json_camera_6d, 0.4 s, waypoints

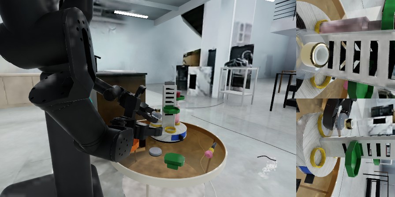R 19 130 680, 50 8 86, 85 11 -51, 94. L 61 118 856, 83 50 -25, -38 19 -91, 66. Camera 377, 1 -98 -21
{"right": {"position": [0.019, 0.130, 0.680], "rotation": [0.135, -0.991, 0.013, 0.853, 0.110, -0.510], "gripper": 0.094}, "left": {"position": [0.061, 0.118, 0.856], "rotation": [0.403, -0.848, -0.344, -0.381, 0.186, -0.905], "gripper": 0.066}}

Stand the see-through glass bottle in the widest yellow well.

{"right": {"position": [0.019, 0.129, 0.679], "rotation": [0.135, -0.991, 0.011, 0.853, 0.111, -0.509], "gripper": 0.094}, "left": {"position": [0.061, 0.118, 0.856], "rotation": [0.401, -0.847, -0.349, -0.377, 0.195, -0.905], "gripper": 0.055}}
